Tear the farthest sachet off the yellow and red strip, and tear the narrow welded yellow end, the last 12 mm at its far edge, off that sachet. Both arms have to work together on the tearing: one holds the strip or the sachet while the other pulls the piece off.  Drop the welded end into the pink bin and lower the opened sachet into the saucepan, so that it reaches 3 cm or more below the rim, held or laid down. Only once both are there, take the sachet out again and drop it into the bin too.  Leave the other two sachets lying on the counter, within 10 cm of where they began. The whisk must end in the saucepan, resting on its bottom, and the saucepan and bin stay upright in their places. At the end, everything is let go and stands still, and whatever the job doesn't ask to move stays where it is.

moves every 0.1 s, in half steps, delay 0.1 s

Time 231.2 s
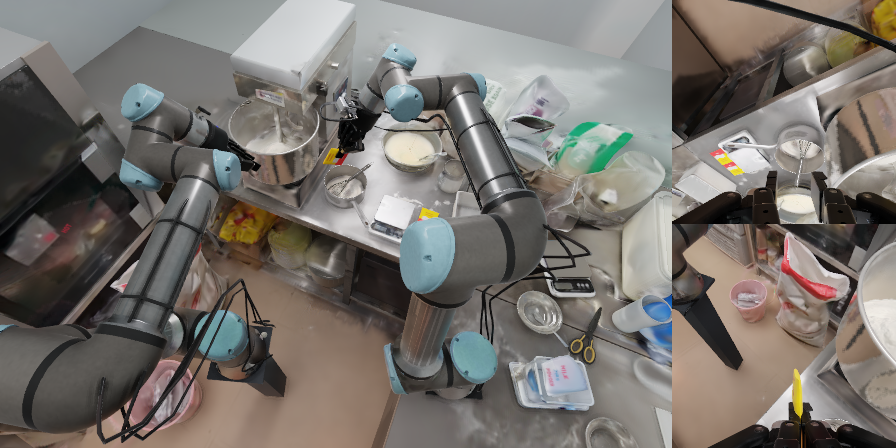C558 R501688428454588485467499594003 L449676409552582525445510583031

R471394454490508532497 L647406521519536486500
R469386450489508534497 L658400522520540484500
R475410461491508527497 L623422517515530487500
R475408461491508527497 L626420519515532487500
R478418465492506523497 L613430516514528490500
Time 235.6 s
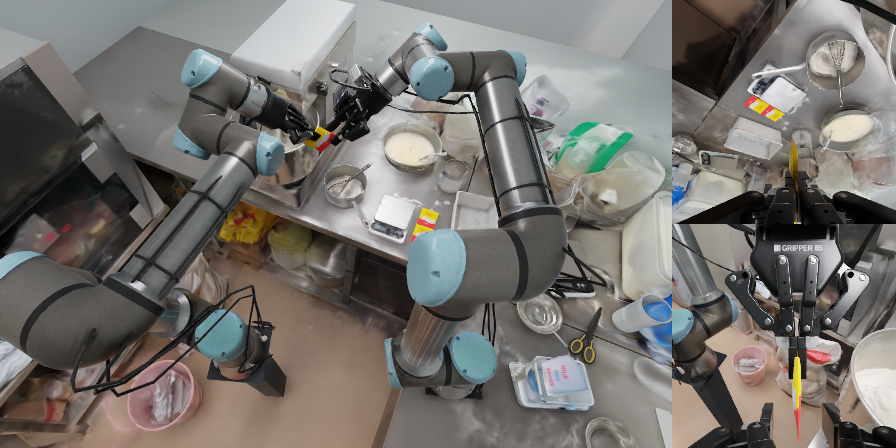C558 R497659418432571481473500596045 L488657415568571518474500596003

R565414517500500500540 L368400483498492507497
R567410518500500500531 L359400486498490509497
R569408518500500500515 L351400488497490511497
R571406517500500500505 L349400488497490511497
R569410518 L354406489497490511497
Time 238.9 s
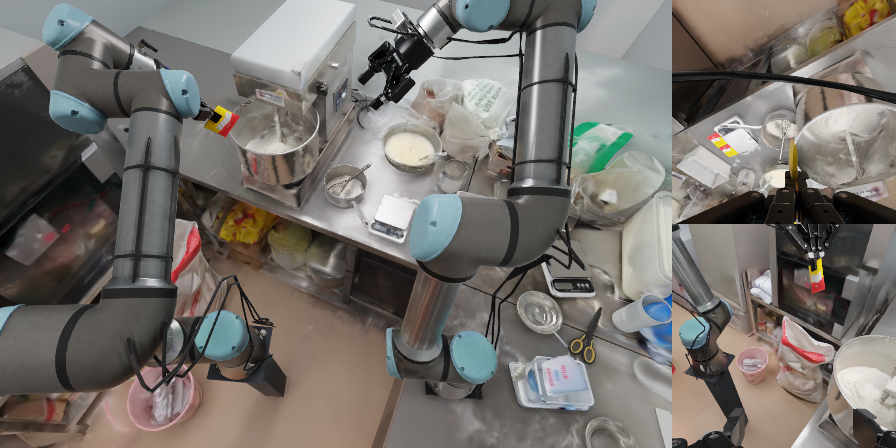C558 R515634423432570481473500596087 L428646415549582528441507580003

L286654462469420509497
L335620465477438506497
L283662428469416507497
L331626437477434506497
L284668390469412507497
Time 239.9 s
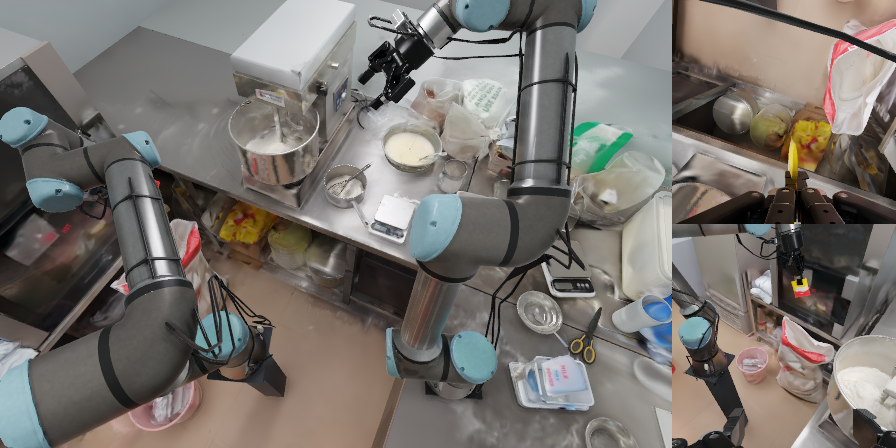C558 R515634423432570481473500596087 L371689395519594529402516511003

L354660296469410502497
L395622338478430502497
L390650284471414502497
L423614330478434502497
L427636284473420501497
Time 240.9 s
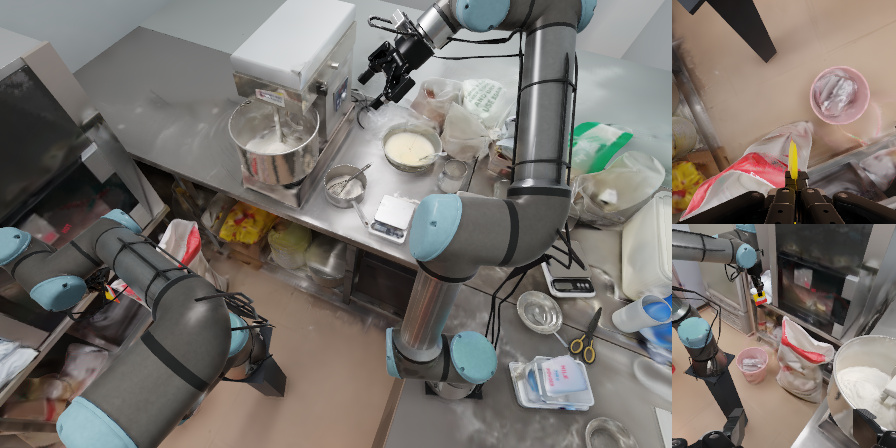C558 R515634423432570481473500596087 L343730337501600509427507432003

L513580345483446499497
L512554395487464499497
L509530437492478500497
L505516467496488501497
L502506485
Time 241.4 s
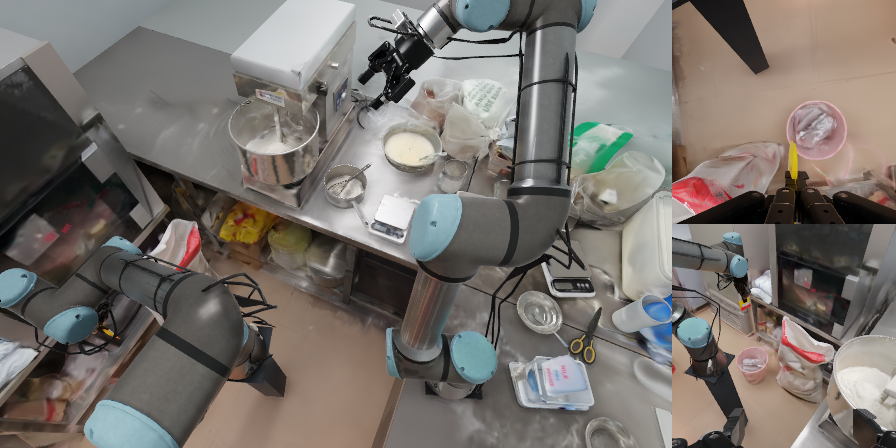C558 R515634423432570481473500596087 L344741316500600500446501416003

L500502492
L499500496
hold
hold
hold
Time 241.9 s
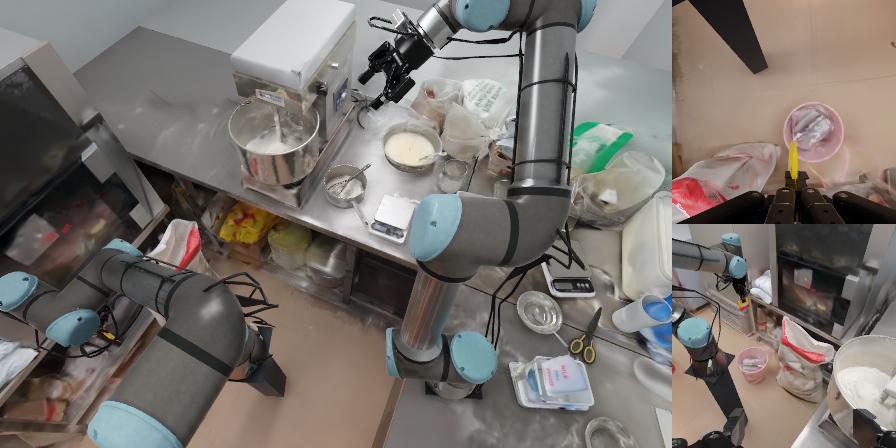C558 R515634423432570481473500596087 L344742314500600500448500415003

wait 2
L496502501
L487508504
L471518508501500498497
L451532512503498495497
L430548516504496493497
L411570517504494493497
L393592518506492490497
L379618513506492490497
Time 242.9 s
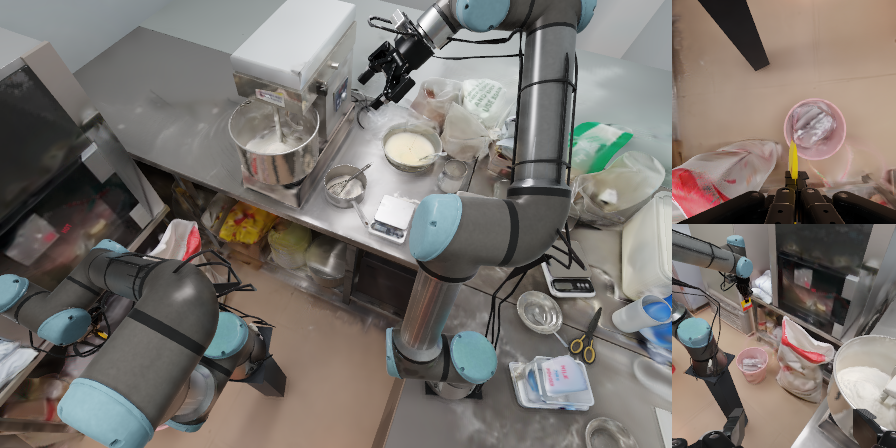C558 R515634423432570481473500596087 L336747316502600501449502414003

L371646507507490490497
L366676498509490489497
L370706487509488487497
L377734474511488487497
L411688477507490490497
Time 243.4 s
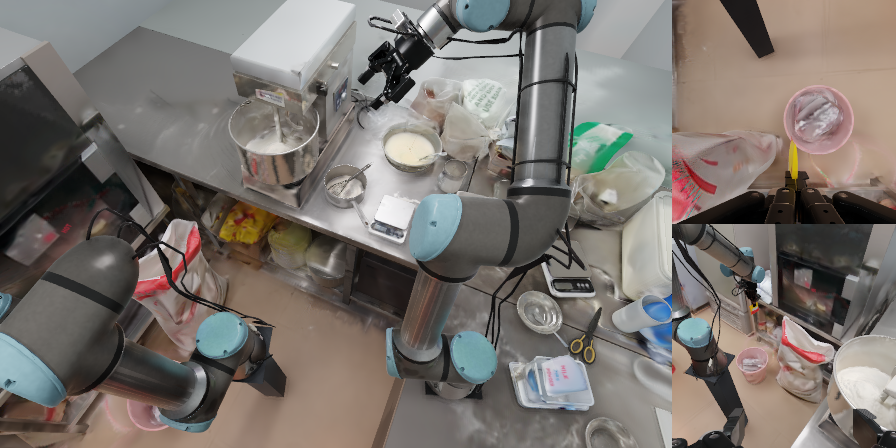C558 R515634423432570481473500596087 L317769317508600505454508412003

L422708468510490491497
L437728460510490491497
L448762448512490490497
L465714456509492493497
L482730449510490493497
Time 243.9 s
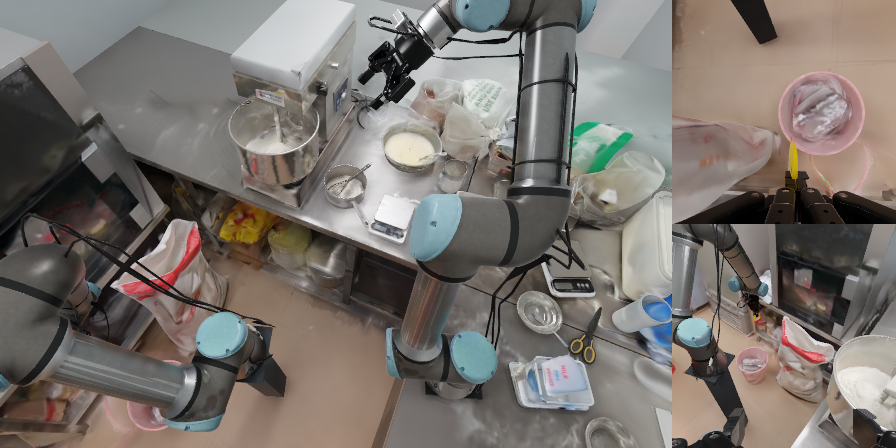C558 R515634423432570481473500596087 L305802311512599511459515410003

L501740444510490493497
L520762436510490493497
L523710450509492493497
L539714447509492493497
L554708449509492493497
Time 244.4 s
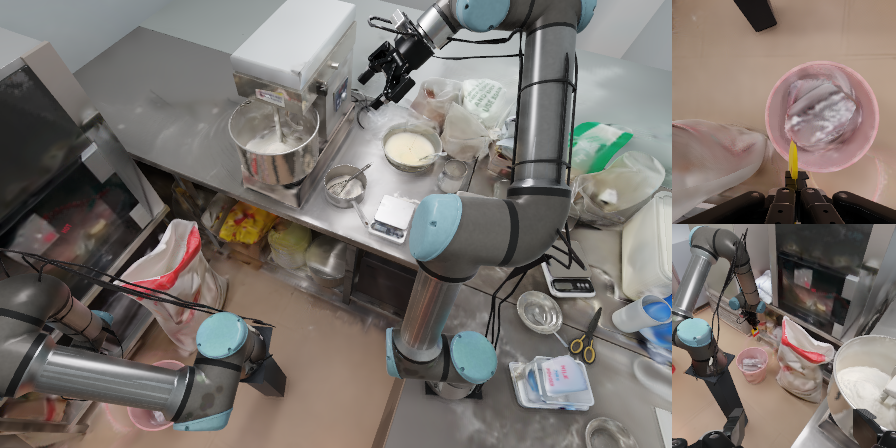C558 R515634423432570481473500596087 L304837303515598516465521409003

L567712450509492493497
L576704452509492495497
L576682460509492495497
L570650468507494496497
L556610476505494496497
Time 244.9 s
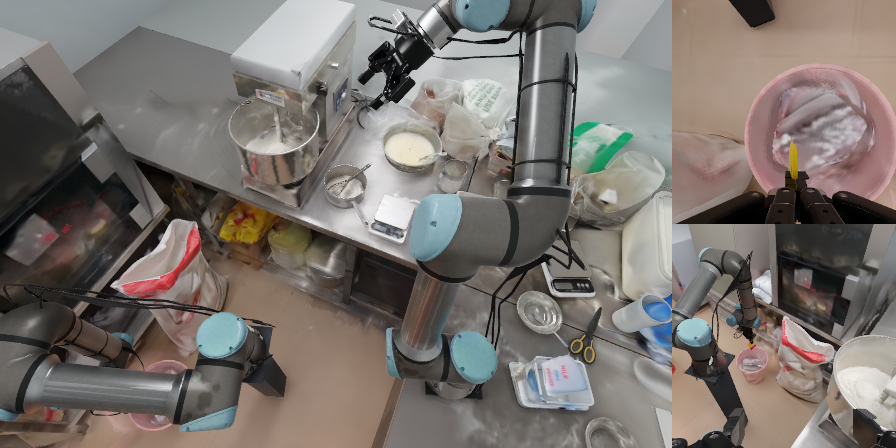C558 R515634423432570481473500596087 L313867296517596521469525408003

L537570485
L523542492
L512522497
L506512500
L504506501
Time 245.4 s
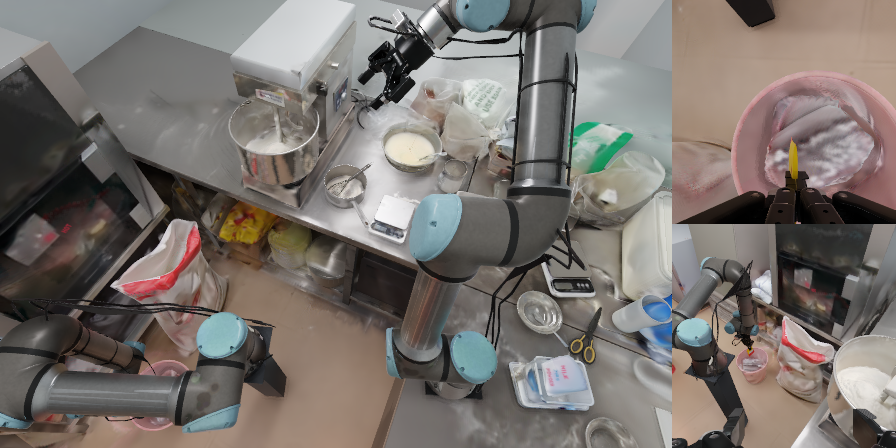C558 R515634423432570481473500596087 L319878293518596523471527408003

L502504501
hold
hold
hold
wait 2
L500498500500500500540
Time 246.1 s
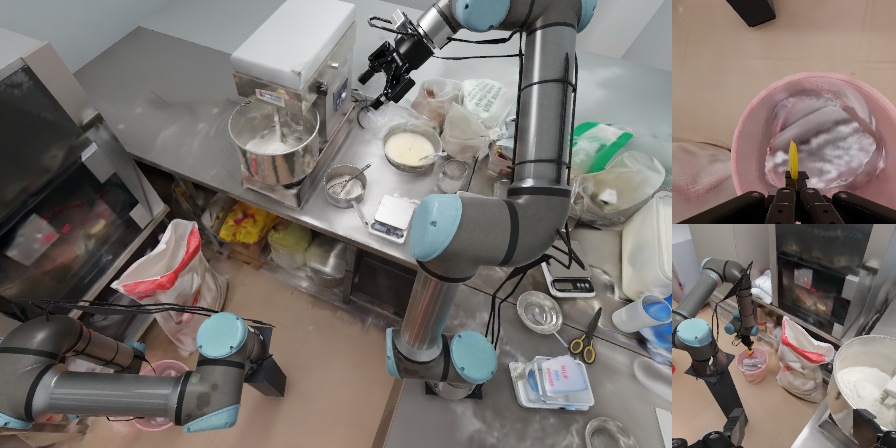C558 R515634423432570481473500596087 L319878293518596523471528408003

L500498500500500500540
L500498500500500500540
L500498500500500500540
L500470500500500500540
L500444500500500500540
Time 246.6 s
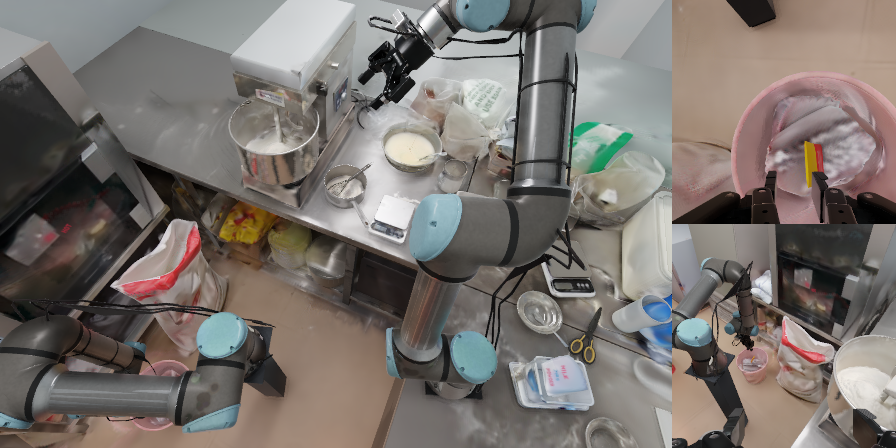C558 R515634423432570481473500596087 L319878293518596523471528408038

L500404500500500500540
L498372501501500502540
L500362500501500502531
L500360500500500500516
L500394500500500500505
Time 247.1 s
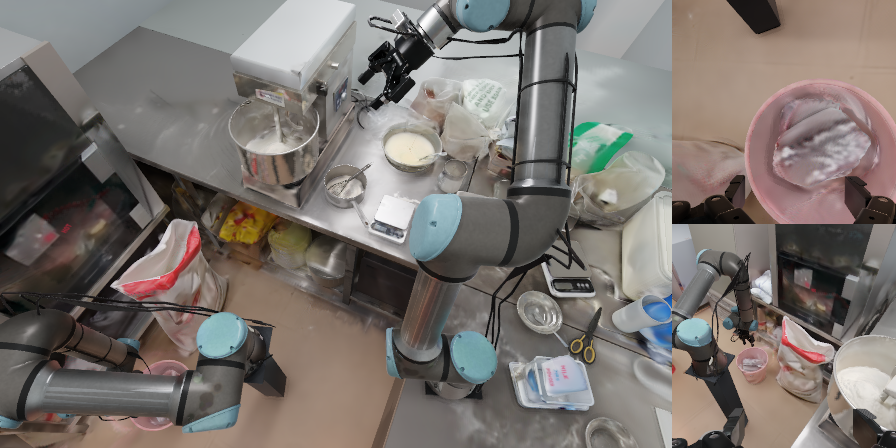C558 R515634423432570481473500596087 L319864294518596523471528408082

L500428500
L500458500
L499480498
L499490498
L499496498
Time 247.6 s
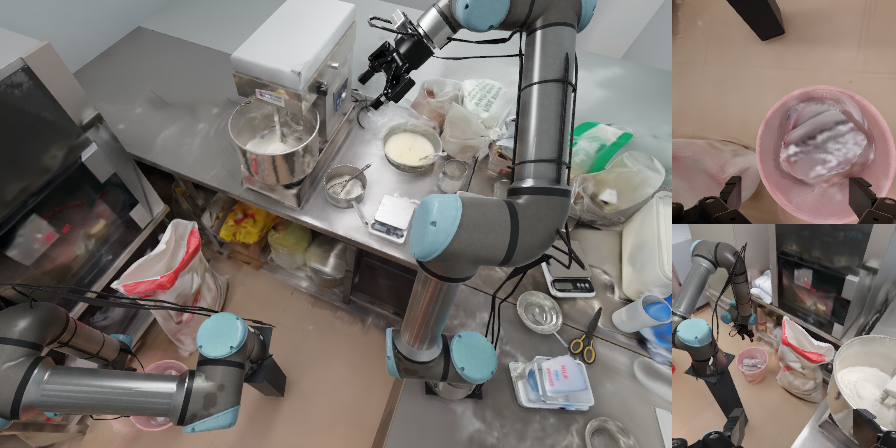C558 R515634423432570481473500596087 L319854294518596523471528408087

hold
hold
hold
hold
hold
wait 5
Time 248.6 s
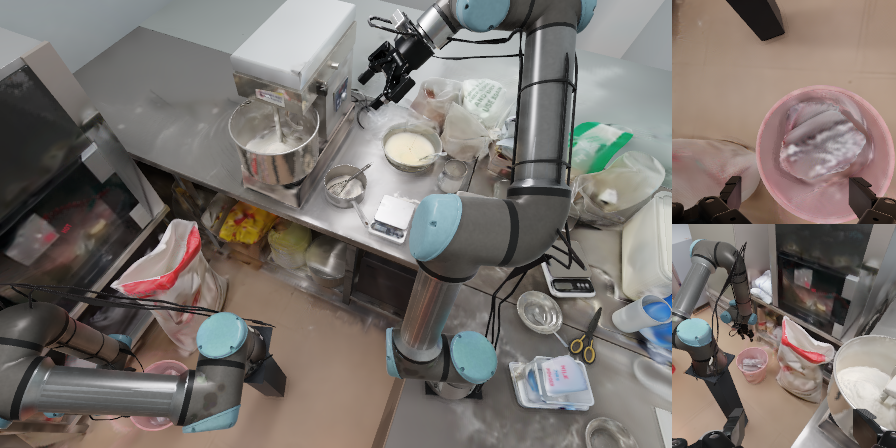C558 R515634423432570481473500596087 L319853293518596523471528408087

hold
hold
hold
hold
hold
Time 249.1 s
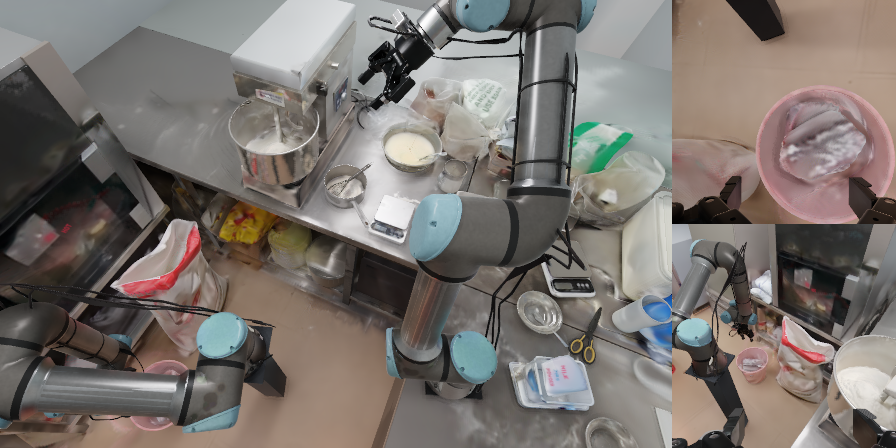C558 R515634423432570481473500596087 L319853293518596523471528408087

done
